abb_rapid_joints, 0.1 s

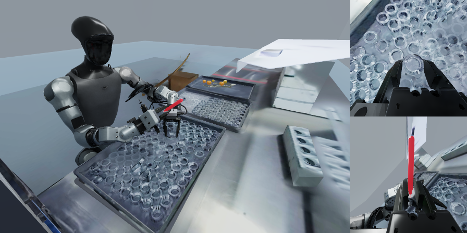R joints -49 -4 -5 5 62 52 32, 333 62 234, 34 90 27, 66 -3 -75, 11. L joints -46 44 -16 -14 -4 68 -60, 318 106 80, 33 -54 -77, -85 -53 1, 41. Camera 641 -338 509, -48 71 -52, 82 57 0
T_ROB_R: MoveAbsJ [-49.4,-3.8,-5.3,5.5,62.3,52.0,32.0], vmax, fine, tool0;
T_ROB_R: g_MoveTo 10.6;
T_ROB_L: MoveAbsJ [-45.7,43.5,-16.2,-14.1,-4.3,68.4,-60.2], vmax, fine, tool0;
T_ROB_L: g_MoveTo 41.4;

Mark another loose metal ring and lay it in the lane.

T_ROB_R: MoveAbsJ [-49.3,-3.8,-5.5,5.6,62.1,51.5,32.1], vmax, fine, tool0;
T_ROB_R: g_MoveTo 0.0;
T_ROB_L: MoveAbsJ [-45.8,44.0,-16.0,-13.2,-4.0,69.0,-60.0], vmax, fine, tool0;
T_ROB_L: g_MoveTo 0.0;
